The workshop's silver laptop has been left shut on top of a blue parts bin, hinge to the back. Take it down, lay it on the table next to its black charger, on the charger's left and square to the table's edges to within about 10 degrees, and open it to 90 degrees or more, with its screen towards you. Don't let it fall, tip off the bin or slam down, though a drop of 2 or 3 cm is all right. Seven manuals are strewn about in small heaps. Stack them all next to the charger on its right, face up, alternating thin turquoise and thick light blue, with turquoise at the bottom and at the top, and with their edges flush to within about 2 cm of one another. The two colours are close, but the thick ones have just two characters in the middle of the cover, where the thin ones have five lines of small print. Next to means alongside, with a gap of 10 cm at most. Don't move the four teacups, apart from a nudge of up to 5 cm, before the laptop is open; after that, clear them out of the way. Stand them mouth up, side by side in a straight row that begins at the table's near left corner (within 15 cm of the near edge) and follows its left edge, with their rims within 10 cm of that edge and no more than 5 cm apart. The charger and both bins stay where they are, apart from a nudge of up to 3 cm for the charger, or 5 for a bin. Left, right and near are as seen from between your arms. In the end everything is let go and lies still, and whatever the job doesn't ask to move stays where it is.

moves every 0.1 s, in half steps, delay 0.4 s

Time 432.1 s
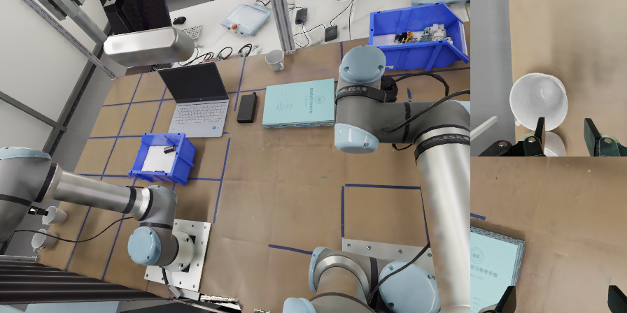C557 R524670359498598522508522403088 L183691319478597503596523484042

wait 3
L502504500
L502504500
L502504500
L502504500
L506502511500504498500
L522496547500512498500
L548490600500524498500
L583482665500538498500
L627472727500552500500
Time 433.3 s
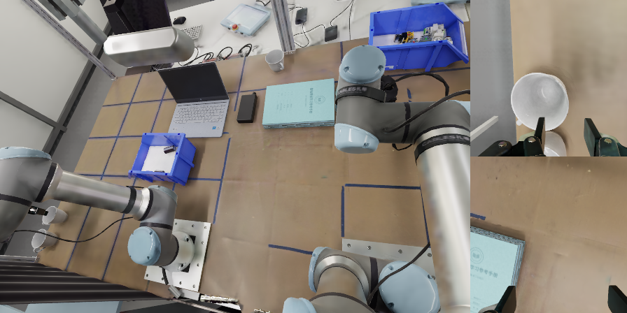C557 R524670359498598522508522403088 L183691319477597503596523484042

L611474693500544500500
L654470731500556500500
L620476671500542500500
L671470714500556500500
L637476661500544500500
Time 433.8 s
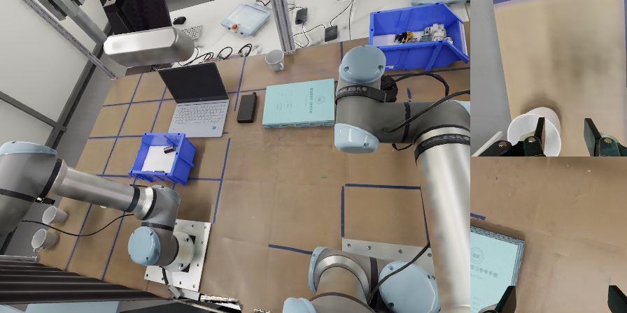C557 R524670359498598522508522403088 L191690337479598506593522471042

L700470705500560500500
L660476657500548500500
L731470696500564500500
L683476647500550500500
L759470678500568500500
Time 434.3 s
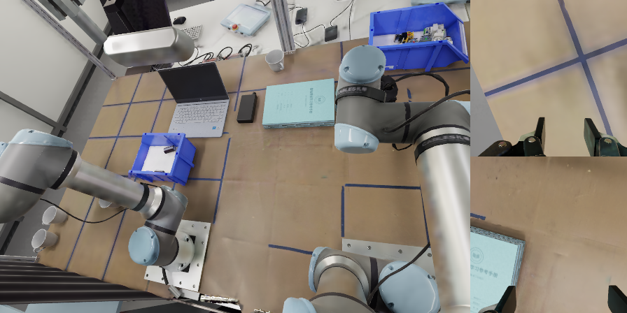C557 R524670359498598522508522403088 L212687367482598511583522448042

L703474632500552500500
L779470653500570500500
L720476611500554500500
L794470620500570500500
L730476585500554500500
